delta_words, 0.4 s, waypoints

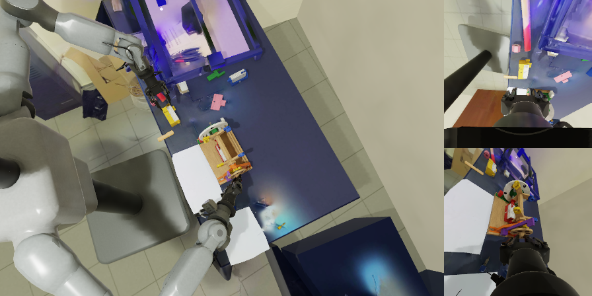R 71 1208 189, 32 61 73, 63 -71 32, 19. L -243 1207 498, 31 82 -48, 82 2 57, 43. Camera 1344, 0 97 25, 100 0 0

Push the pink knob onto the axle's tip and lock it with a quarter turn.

R right 0 tipaway 0 close 19 L left 92 down 84 away 90 tipaway 8 cw 5 tipleft 3 open 1
